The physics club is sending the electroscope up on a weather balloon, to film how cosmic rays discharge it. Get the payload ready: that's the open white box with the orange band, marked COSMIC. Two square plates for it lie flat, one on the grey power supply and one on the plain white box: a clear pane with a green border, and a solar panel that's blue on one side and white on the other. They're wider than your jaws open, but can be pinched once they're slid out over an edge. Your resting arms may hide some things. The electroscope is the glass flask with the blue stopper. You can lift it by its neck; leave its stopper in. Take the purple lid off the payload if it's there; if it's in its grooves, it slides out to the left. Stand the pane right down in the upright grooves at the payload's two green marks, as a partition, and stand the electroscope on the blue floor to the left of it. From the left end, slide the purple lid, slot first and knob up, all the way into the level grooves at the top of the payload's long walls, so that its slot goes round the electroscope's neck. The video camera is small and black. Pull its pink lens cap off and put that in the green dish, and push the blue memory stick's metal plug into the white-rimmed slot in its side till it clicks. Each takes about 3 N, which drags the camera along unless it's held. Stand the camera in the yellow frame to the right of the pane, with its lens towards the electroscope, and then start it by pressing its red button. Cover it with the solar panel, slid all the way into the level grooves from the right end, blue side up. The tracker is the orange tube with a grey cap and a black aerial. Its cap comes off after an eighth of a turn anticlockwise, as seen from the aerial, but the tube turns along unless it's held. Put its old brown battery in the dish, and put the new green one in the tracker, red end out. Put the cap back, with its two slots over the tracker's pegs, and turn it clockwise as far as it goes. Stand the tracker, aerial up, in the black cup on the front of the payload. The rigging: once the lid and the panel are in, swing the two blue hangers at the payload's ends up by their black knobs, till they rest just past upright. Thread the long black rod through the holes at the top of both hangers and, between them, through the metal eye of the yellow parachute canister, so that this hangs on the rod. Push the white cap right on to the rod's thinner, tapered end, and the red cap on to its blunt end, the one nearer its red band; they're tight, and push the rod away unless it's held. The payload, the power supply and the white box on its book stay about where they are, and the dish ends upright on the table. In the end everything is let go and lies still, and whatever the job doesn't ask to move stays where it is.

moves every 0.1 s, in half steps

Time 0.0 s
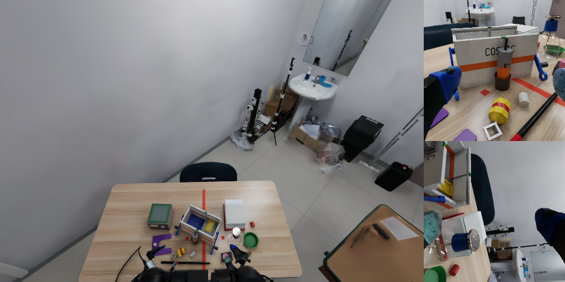C545 R527742313448512585517405524093e567701230 L457766315571490569570500428094e435729251

R506500504494504506500 L489500515492496504460
R516500509487508513500 L480502529484492505460
R523496513479514523500 L461498552472484509460
R531496516470518529500e502488496 L448500567461478512460e460472494
R533496518466520534500e500486496 L438492581457476516471
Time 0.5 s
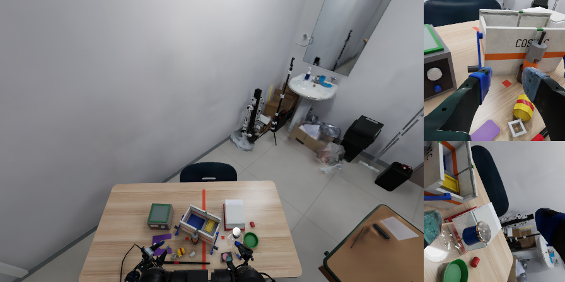C545 R532742316454519587538416538093e568700230 L448767328560513579580489441027e432726251

R539494522464524538500 L438498583449478517487
R539494522464524538500 L437492589451476515500
R537494522464522536500 L435488597453476516500
R537496522462522538500 L435484603455476516500e454482582
R537494522462522538500e490510495 L434480607457476518500e457480602
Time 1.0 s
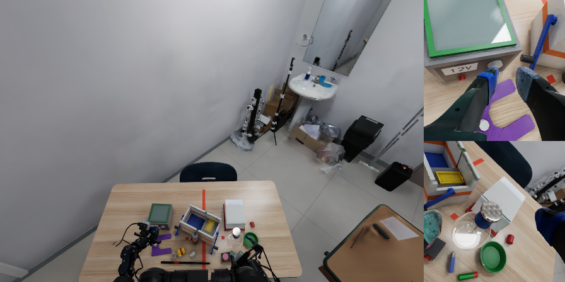C545 R541742321463536586572452551093e570697231 L432770349536558573593478471020e424723262

R537494520464522536500e482520495 L435482603455478520500
R541490524466526536500 L432478609457474518500
R537492524468522534500 L445476601465478514500
R533492522470518533500 L459478594471482511500
R525494517477514523500e503526514 L481492565484488505500
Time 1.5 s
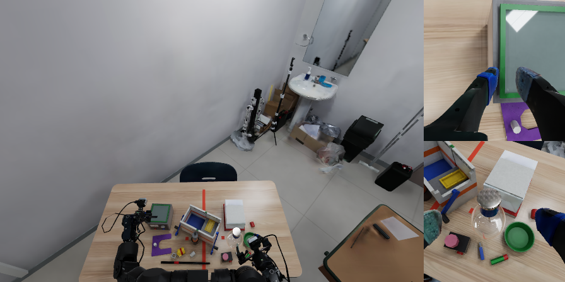C545 R550741325465551579590494543093e571700232 L416769368514585551599486496020e424720289

R521498513483510513500e495528510 L498506540496496500500
R514496509494508508500 L505512514
R510498505 L504508502
R504500502
R504500502
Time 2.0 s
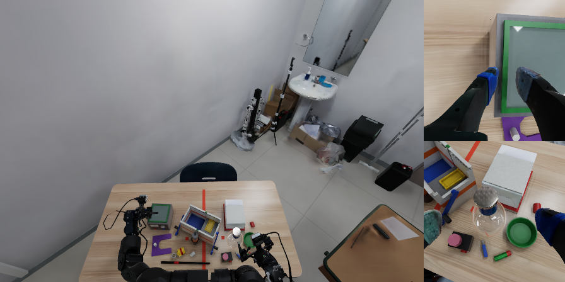C545 R551741326466553578591500540093e570703233 L416770371513586549599486498020e426718295

R504500502
hold
hold
hold
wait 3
L504512500
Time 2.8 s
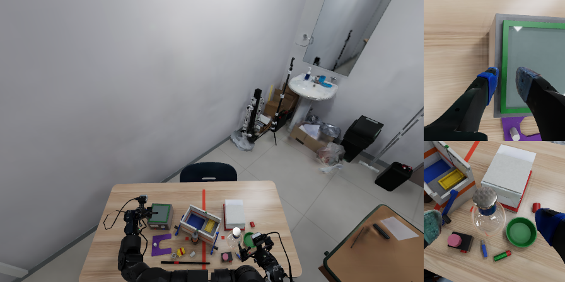C545 R552741327466553578592500540093e570704233 L416771371514586550599486497020e426718295

L506524500500498502500
L506526498
L504524496
L512516497
L522508497
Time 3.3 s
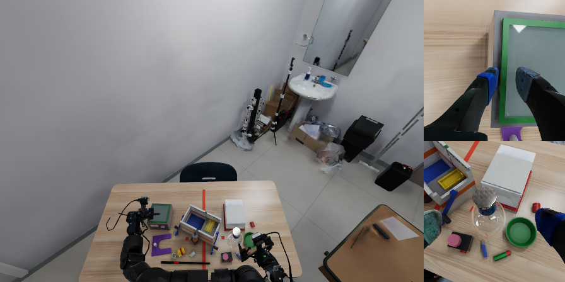C545 R552741327466553578592500540093e570704233 L418774372512586550599487499020e428719296

L530504498
L530506494
L532506494
L534506494
L534506494
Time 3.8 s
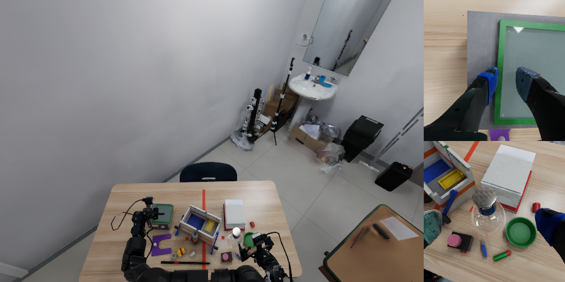C545 R552741327466553578592500540093e570704233 L424774372511586550599488498020e429722294

L534506494
L532506494
L532504494
L520504495
L510504495
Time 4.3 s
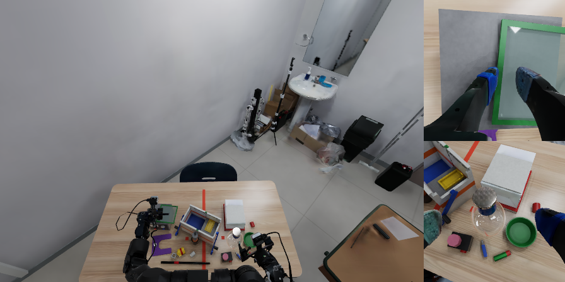C545 R552741327466553578592500540093e570704233 L430774372512585551599487498020e430723293

L502504496
L502506496
L500504496
L502504496
L500504496
L500504496
L500502498
L500502496
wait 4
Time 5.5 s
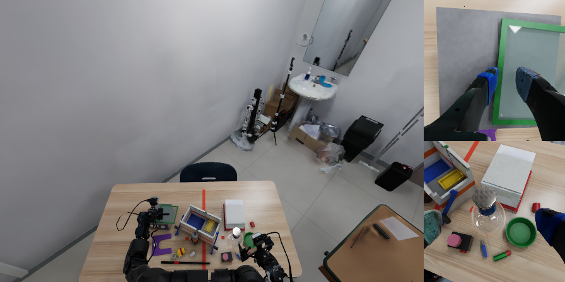C545 R552741327466553578592500540093e570704233 L431775371512585550599487498020e430724292

L496482500500500500508
L494462500500500500508
L496452500510506509505
L494448502519512519500
L503464490526524531500
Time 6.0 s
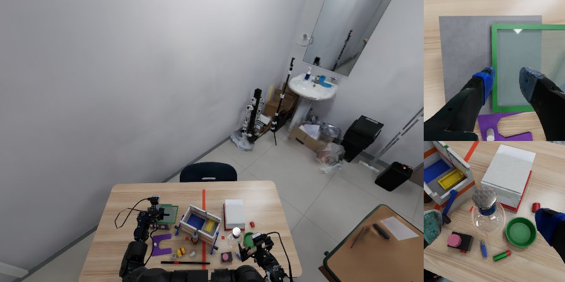C545 R552741327466553578592500540093e570704233 L432767370510583554599495490027e427723288

L507472482532530540500
L513482473532534546500
L516486471532536546500
L517490473534536546500
L515492473534536546500
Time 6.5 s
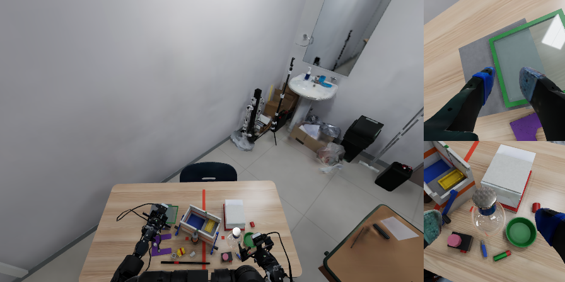C545 R552741327466553578592500540093e570704233 L436762365500565576586539468027e422722276

L520498471532538544500
L520498471532536544500
L520500471532536546500
L524500471532538546500
L523502473532538544500
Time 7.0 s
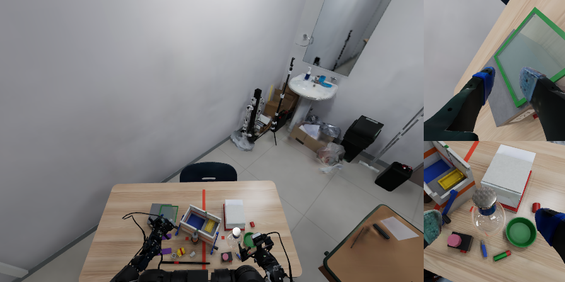C545 R552741327466553578592500540093e570704233 L441761359505539592551578464027e419719268

L521502473530536544500
L519502473530536546500
L521500475532536544500
L519512477530534540500
L519524479526530537500
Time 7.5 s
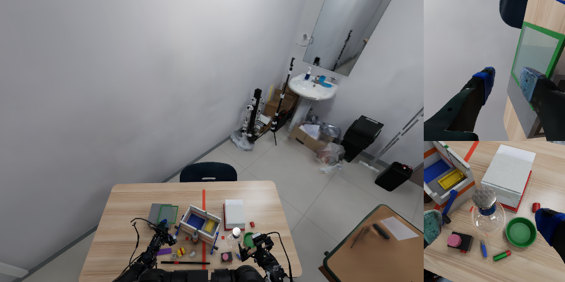C545 R552741327466553578592500540093e570704233 L445762353522518596508598480027e419719266

L515548487519522527500e534538500
L514564493511516517500e550552505
L506560500508504506500
L508552504
L507522510
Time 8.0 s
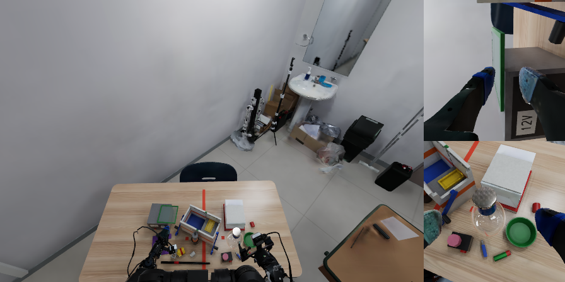C545 R552741327466553578592500540093e570704233 L446776350528515595495599486027e427727267

L507502510
L508492508
L506492508
L506492506
L504494504
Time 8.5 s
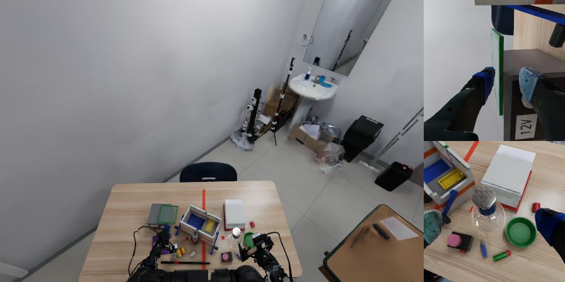C545 R552741327466553578592500540093e570704233 L447776351528514595495599487027e428728269

hold
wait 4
L505500512
L509500526
L514498537500496500500
L518496541
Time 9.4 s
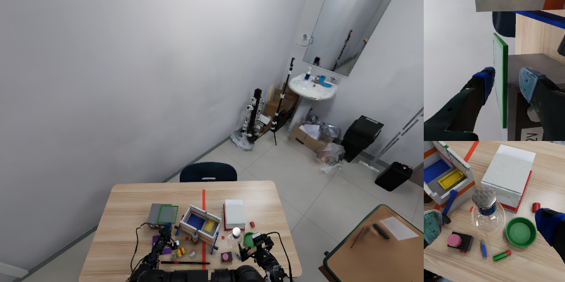C545 R552741327466553578592500540093e570704233 L449776356528514595495599487027e430729271

L518494539500496498500e529518514
L514494537e529518512
L507482522502494496500
L504476508
L498480502
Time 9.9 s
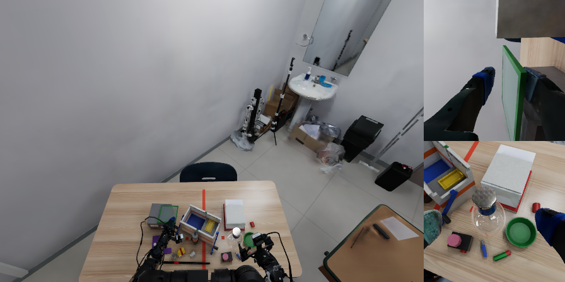C545 R552741327466553578592500540093e570704233 L453772362527513595497599487027e433732273

L492496498
L492500498
L492500500
L492500500
L492500500
L494500500
hold
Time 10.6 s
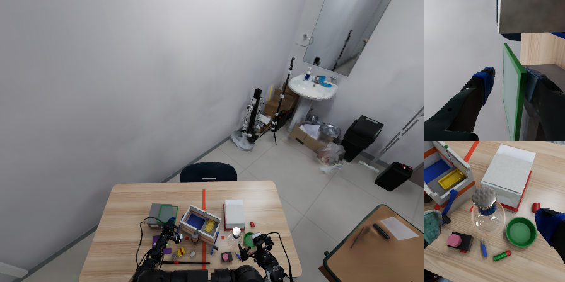C545 R552741327466553578592500540093e570704233 L453772362527513595497599487027e433731272

hold
hold
L500500500500500500472
L500500500500500500472
L500500500500500500485
L500498500500500500495
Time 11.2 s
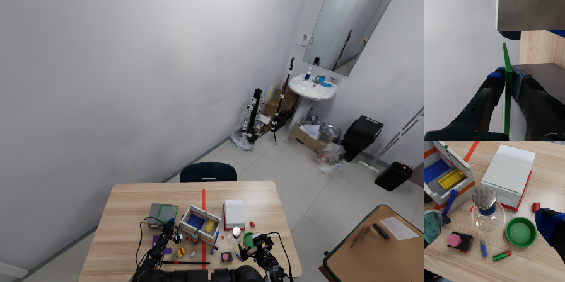C545 R552741327466553578592500540093e570704233 L452773361526514595496599487005e433731272

L500498500500500500495
L500498500500500500495
L502478502
L502458502
L514422503490492493495
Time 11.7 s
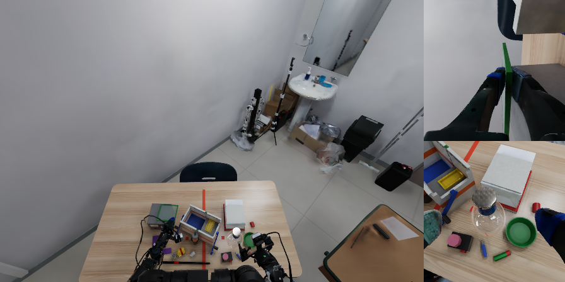C545 R552741327466553578592500540093e570704233 L453768362524518595497598482005e431730271

L526402503479482487495
L548378502475478479495
L556378503467472474495
L564386507465470470495e558540533
L569392516470470466495e595554567
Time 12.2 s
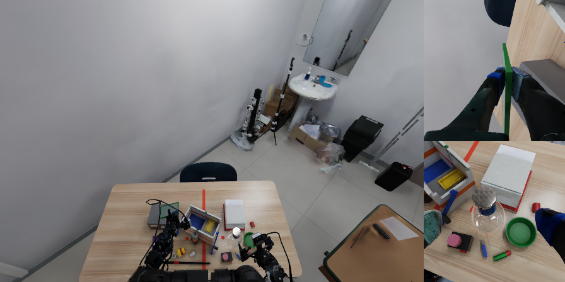C545 R552741327466553578592500540093e570704233 L461746361504548588521585452005e434731271

L573416518470468464495
L577434520468468464495
L583458520466466462495
L587472521464468462495e656480580
L587496521474474461495e593476557
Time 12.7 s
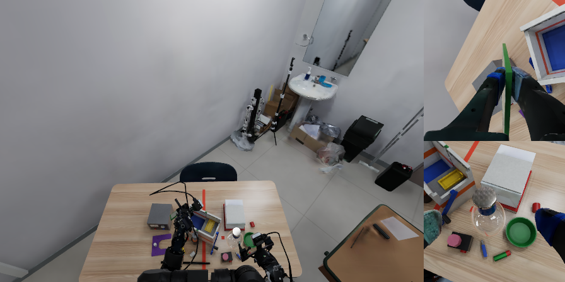C545 R552741327466553578592500540093e570704233 L475739364495575566560556443005e464735289

L561496517491488474495
L524496507
L506494502
L504494502
L504494502
L504494502
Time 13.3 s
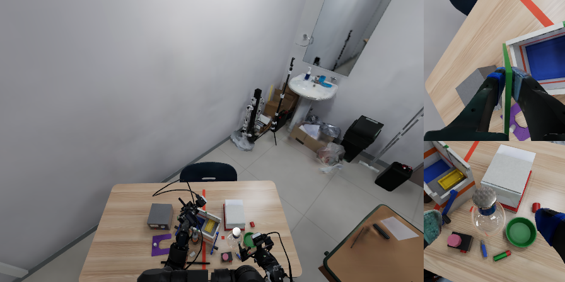C545 R552741327466553578592500540093e570704233 L480739365498577564566549443005e469734292

L502496502
L502496500
hold
hold
L538526510485482475495
L538528510485482475495
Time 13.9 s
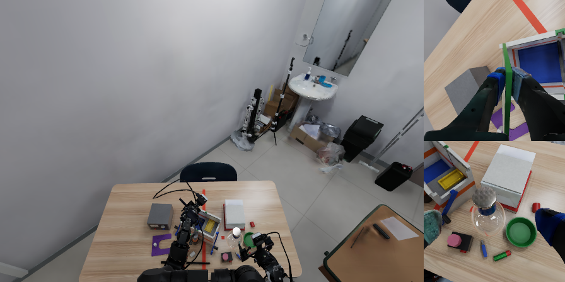C545 R552741327466553578592500540093e570704233 L484741366500579561573541446005e468733294

L520512507494498494495
L500496504
hold
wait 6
L506500500e500498502
L518496503500504496495e498496508
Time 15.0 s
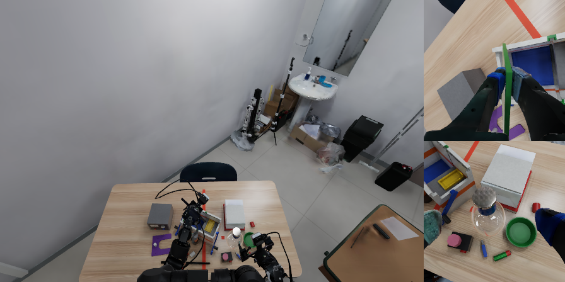C545 R552741327466553578592500540093e570704233 L486742367502580560574539446005e468732296

L536492506498508492495e493492518
L550490507499512490495e489486525
L558488507497514490495e486482533
L560488505495516490495e482476539
L560490501491514489495e480470543
